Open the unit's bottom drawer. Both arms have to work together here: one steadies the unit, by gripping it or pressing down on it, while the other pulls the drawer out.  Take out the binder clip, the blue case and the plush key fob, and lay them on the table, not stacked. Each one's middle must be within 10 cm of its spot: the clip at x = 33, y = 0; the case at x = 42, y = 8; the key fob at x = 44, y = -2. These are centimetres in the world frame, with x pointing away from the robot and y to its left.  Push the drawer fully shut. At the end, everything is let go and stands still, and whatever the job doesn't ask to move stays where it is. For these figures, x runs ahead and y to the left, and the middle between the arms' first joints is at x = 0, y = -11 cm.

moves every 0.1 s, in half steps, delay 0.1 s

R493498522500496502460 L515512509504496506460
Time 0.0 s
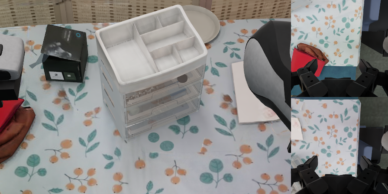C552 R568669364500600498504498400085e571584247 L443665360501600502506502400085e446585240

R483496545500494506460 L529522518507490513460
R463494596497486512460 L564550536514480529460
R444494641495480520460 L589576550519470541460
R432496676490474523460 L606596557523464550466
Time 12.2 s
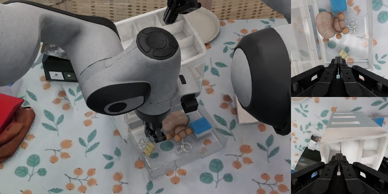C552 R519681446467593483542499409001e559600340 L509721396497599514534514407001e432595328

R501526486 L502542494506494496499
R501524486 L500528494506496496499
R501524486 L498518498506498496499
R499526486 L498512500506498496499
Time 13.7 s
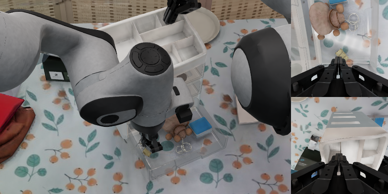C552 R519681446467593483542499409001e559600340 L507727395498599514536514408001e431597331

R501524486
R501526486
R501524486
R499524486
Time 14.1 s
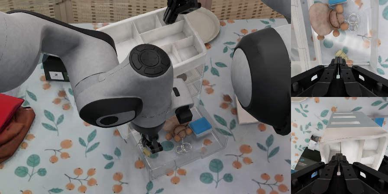C552 R519681446467593483542499409001e559600340 L508728395499599515536515408001e432597331

R499524486
R501524486
R501526486
R499526486 L498496502
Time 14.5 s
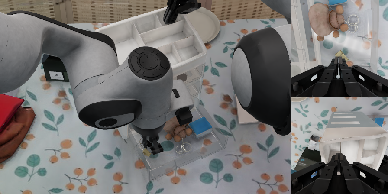C552 R519681446467593483542499409001e559600340 L508728395500599516537515408001e432597331

R499526486 L498496502
R501526486
R499526486
R499526486
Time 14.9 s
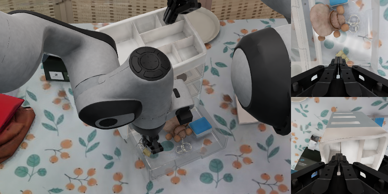C552 R519681446467593483542499409001e559600340 L508728395499599517537516408001e433597331

R501524486
R501526486 L500504500
R501524486 L500508500
R501524486 L500516500
R501526486 L502524498
R501526486 L508524499498496498499
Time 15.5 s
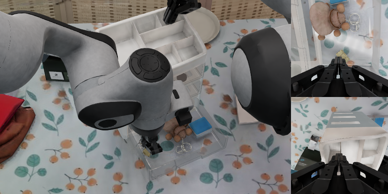C552 R519681446467593483542499409001e559600340 L507729395498598517536517408001e433597331

R501526486 L514524497498492498499
R499526486 L524518498498484498499
R501524486 L532516496496478498499
R501524486 L536516494496474498499
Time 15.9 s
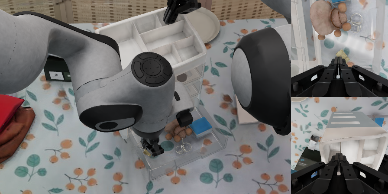C552 R519681446467593483542499409001e559600340 L508730395497598518541518411001e435597331

R501526486 L537516490494474498499
R499526486 L531514492494476500499
R501524486 L523510492492480501499
R501524486 L515506493492486501499
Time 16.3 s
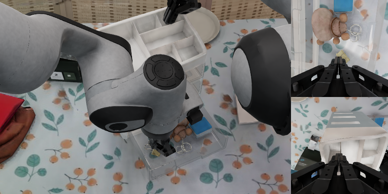C552 R519681446467593483542499409001e559600340 L513730395497598520551518416001e438597332

R499524486 L508500495492492501499
R499526486 L504488498492500501499
R501524486 L502478500492504503499
R501524486 L502470500487528507540
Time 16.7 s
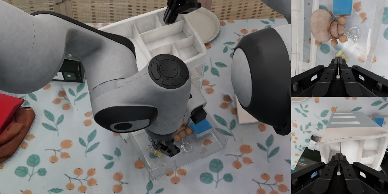C552 R519681446467593483542499409001e559600340 L514730394497598518554517418001e439597332

R501526486 L502466502483550511540
R501526486 L502470502477570514540
R501524486 L502476502473582516534
R499526486 L506482500469586514525
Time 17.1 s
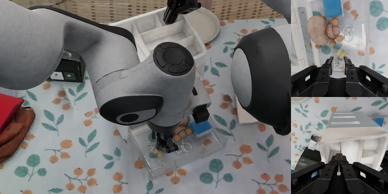C552 R519681446467593483542499409001e559600340 L514725395493599514526515405030e438597331

R501526486 L512488499467588512517
R501526486 L514494499467574508508
R501524486 L516498497472560504500
R501524486 L514500497476538500500
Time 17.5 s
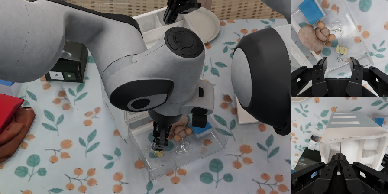C552 R519681446467593483542499409001e559600340 L514722395489599508490507401047e437598333

R501526486 L512502495482522499500
R501526486 L510502495484510497500
R501526486 L511502493486506497500
R501526486 L511502493486504497500
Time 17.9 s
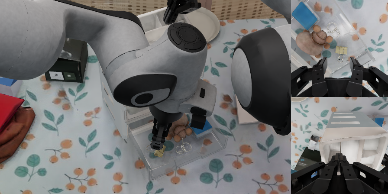C552 R519681446467593483542499409001e559600340 L514723395488599506479503402047e437600334

R501524486 L511500493486504497500
R499526486 L511500493488504497500
R501526486 L510500495488502495500
R501524486 L510500495488502495500
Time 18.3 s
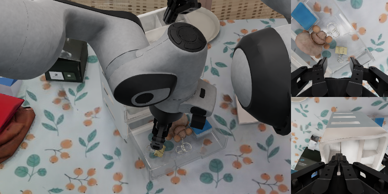C552 R519681446467593483542499409001e559600340 L514723395488599506479503402047e437600335

R501524486 L510500495488502495500
R501526486 L510500495488502495500
R501524486 L510500495488502495500
R499526486 L510500495488502495500
R501526486 L506502494490502497500
R501526486 L504502498492502497500
R501524486
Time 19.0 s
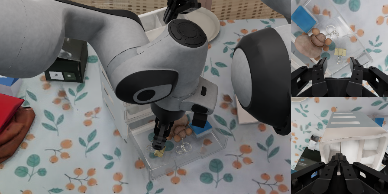C552 R519681446467593483542499409001e559600340 L515723395489599502478500402047e436601336

R501524486
R501526486
R501526486
R501526486
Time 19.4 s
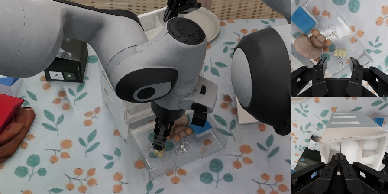C552 R519681446467593483542499409001e559600340 L516723395490599501478499403047e435602337

R501524486
R501526486
R501524486
R501526486 L500508500496496500500
R501526486 L500516500494492498500
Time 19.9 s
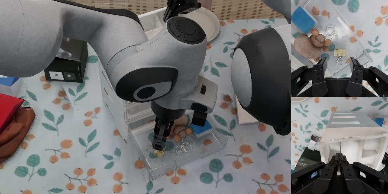C552 R519681446467593483542499409001e559600340 L515723395490599500478498402047e435603337

R501524486 L502532504492490495500
R501526486 L501546508494488496500
R501526486 L499552508496490498500
R501524486 L504552506498492498500
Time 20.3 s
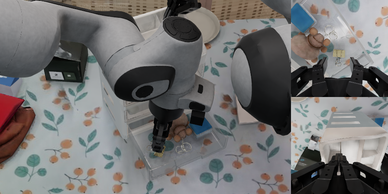C552 R519681446467593483542499409001e559600340 L514726395491600496481494402047e434605338

R501526486 L510548505
R501524486 L512542507
R501526486 L509534511506498498500
R501526486 L507528513508498501500
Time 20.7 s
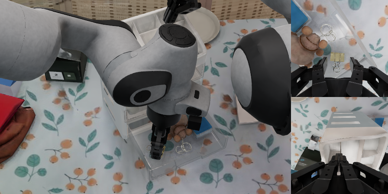C552 R519681446467593483542499409001e559600340 L514732394492599492483491402047e434608341

R501526486 L507520515508498501500
R499526486 L507514515508498501500
R501524486 L507512515510498501460
R501526486 L507510515510498501460
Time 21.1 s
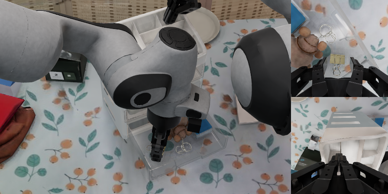C552 R519681446467593483542499409001e559600340 L514733394492599492482491402045e434609342

R501524486 L505510512508496501460
R501524486 L505508512508496501466
R501524486 L505510510508496501470
R501526486 L505508510508498501470
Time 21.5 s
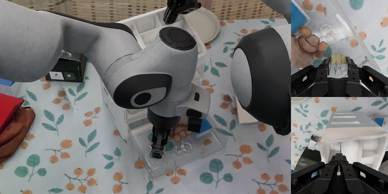C552 R519681446467593483542499409001e559600340 L514733394492599492482491402030e434609342

R501526486 L505500510508498501470
R501526486 L505494508508498501490
R501524486 L505476508508498501490
R501526486 L508458507508498501490
R501524486 L506440500508498501490
R501524486 L498430496508498503490
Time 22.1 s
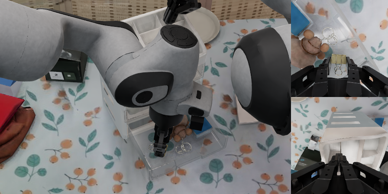C552 R519681446467593483542499409001e559600340 L516731394493600493483492402030e434608342

R501526486 L493424483506498504490
R501526486 L492424469506500506490
R501526486 L488436465506500506490
R501524486 L486450465506502506490
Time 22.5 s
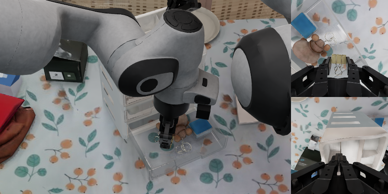C552 R519681446467593483542499409001e559600340 L519721393495600493484492402030e434604337

R501526486 L482470475506502506490
R501526486 L479486483506500506490
R501526486 L481496489506500506490
R501524486 L482500493506500506490
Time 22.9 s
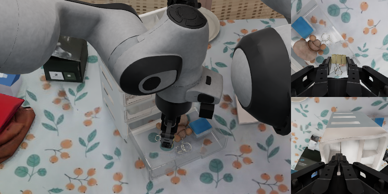C552 R519681446467593483542499409001e559600340 L519716390494600494483493402030e434599333

R501524486 L484500495504500504490
R501526486 L486498497506500504490
R501526486 L486498497506500504490
R501526486 L486498497506500504490
R501526486 L486498497506500504490
R501526486 L486498497506500504490
R501524486 L488498497506500504490
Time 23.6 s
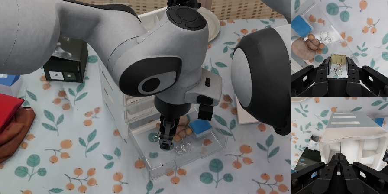C552 R519681446467593483542499409001e559600340 L518716389493600494483493402030e435599333

R501526486 L492498499
R501526486
R501526486
R501526486 L504502504
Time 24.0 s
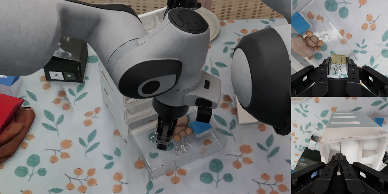C552 R519681446467593483542499409001e559600340 L517715389491599496483494402030e435597331

R501524486 L502504502
R501526486 L502504502
R501526486 L502502502
R501526486 L504502502
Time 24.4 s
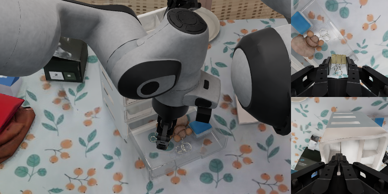C552 R519681446467593483542499409001e559600340 L517716389491600496483495402030e436597331

R501526486 L504502502
R501524486 L504502500
R501526486 L504502500
R501526486 L504502500
R501524486
R501524486
R501524486 L486500493
R501526486 L469500482
R501526486 L430500461502498498490
R501526486 L398498443504500498490
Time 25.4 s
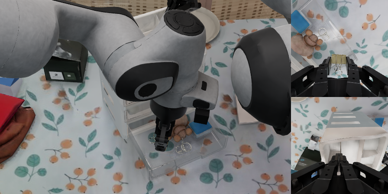C552 R519681446467593483542499409001e559600340 L514716387492600496484495401030e434594327

R501524486 L371496427506502500490
R501526486 L355496420508502503490
R501526486 L365508425510504505490
R501524486 L378520432510504505490
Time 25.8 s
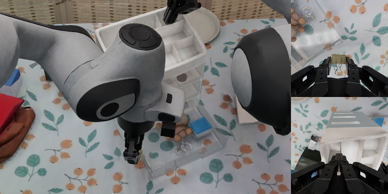C552 R519681446467593483542499409001e559600340 L498716379495600497485496401030e429587316

R501526486 L421546453508504505490
R501526486 L460562473506506502490
R501524486 L490572493506508502490
R501524486 L506574506506508502490
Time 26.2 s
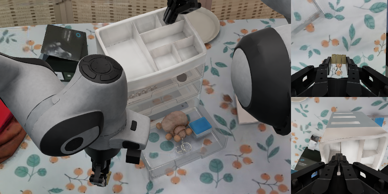C552 R519681446467593483542499409001e559600340 L484724370494600498487497401030e430583307

R501526486 L515566511506506502490
R501526486 L519558511
R501526486 L521544511
R501526486 L523536512
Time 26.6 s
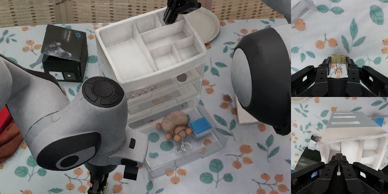C552 R519681446467593483542499409001e559600340 L482733369491600501485500401030e434585313

R501524486 L523524512
R501526486 L523516512
R501524486 L523510512498504496520
R501526486 L521508509500504496520
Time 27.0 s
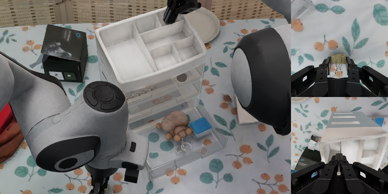C552 R519681446467593483542499409001e559600340 L483736370491600501485500401030e434587317

R501526486 L519508509500504496520
R501526486 L520508507500504496514
R501524486 L520494507498502498505
R501526486 L520480505
